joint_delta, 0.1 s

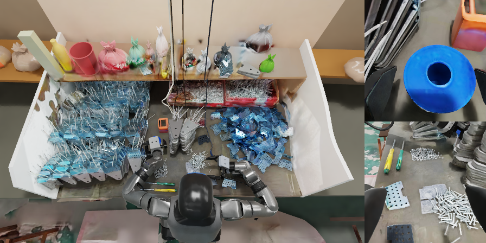R joints -15 -68 6 -28 50 17 59, 202 -64 117, 3 95 -31, 100 -4 -1, 81. L joints -31 58 -28 -13 -83 20 56, 356 213 46, 82 22 -52, 26 -97 0, 82. Camera -107 45 1157, 47 2 -88, 4 -100 0

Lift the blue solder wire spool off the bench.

R500500500500500500500501 L499502501502503499491460
